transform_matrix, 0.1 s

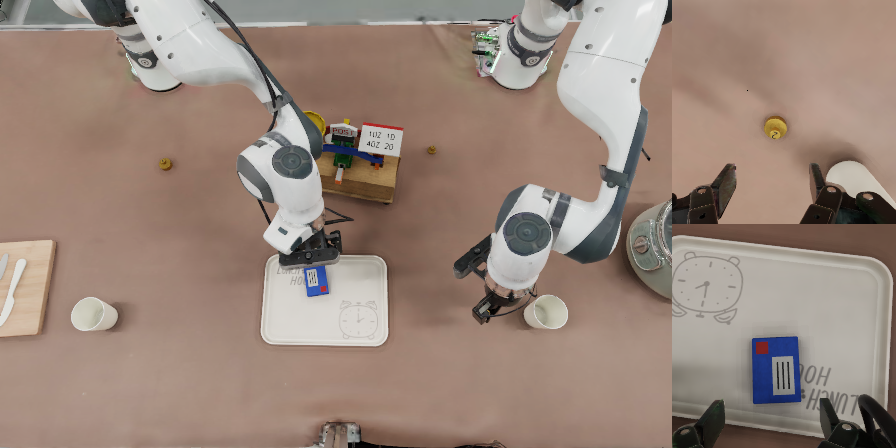R 606 -57 79, 25 4 -97, 16 -99 1, 75. L 716 362 88, 20 16 -97, -62 79 0, 60. Camera 852 20 1050, -33 -2 -94, -1 100 -2
right matrix: 0.954 0.160 0.254 0.606 0.156 -0.987 0.036 -0.057 0.256 0.006 -0.967 0.079; gripper: 0.075
left matrix: -0.762 -0.616 0.198 0.716 -0.595 0.787 0.160 0.362 -0.255 0.004 -0.967 0.088; gripper: 0.060

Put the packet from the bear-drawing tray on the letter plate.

right matrix: 0.954 0.162 0.253 0.613 0.157 -0.987 0.040 -0.054 0.256 0.001 -0.967 0.072; gripper: 0.076
left matrix: -0.762 -0.617 0.199 0.716 -0.595 0.787 0.161 0.362 -0.256 0.005 -0.967 0.088
